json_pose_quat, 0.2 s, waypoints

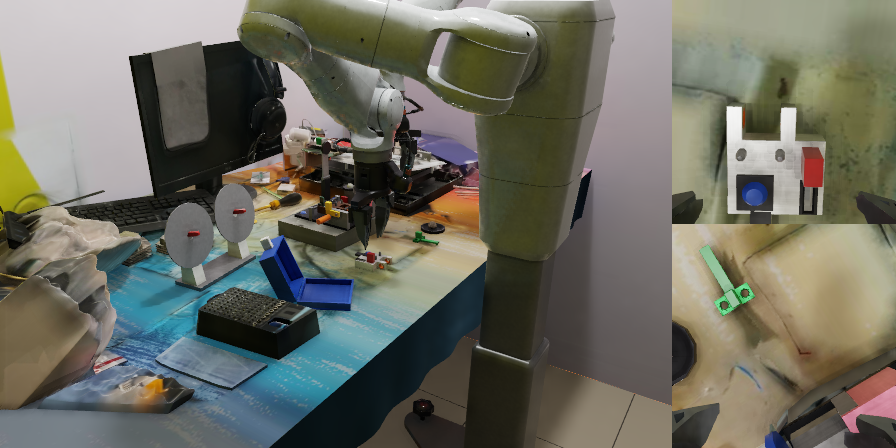R 324 -103 138, -14 10 -98, 57 82 0, 59. L 260 68 64, -2 0 -100, -12 99 0, 63. Camera -335 999 522, 55 -75 -36, -81 -59 -1
{"right": {"position": [0.324, -0.103, 0.138], "rotation": [0.084, -0.298, -0.950, -0.026], "gripper": 0.059}, "left": {"position": [0.260, 0.068, 0.064], "rotation": [0.011, 0.061, -0.998, 0.000], "gripper": 0.063}}

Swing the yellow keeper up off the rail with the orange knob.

{"right": {"position": [0.324, -0.102, 0.138], "rotation": [0.083, -0.306, -0.948, -0.028], "gripper": 0.060}, "left": {"position": [0.284, 0.067, 0.097], "rotation": [0.055, 0.163, -0.984, 0.050], "gripper": 0.064}}
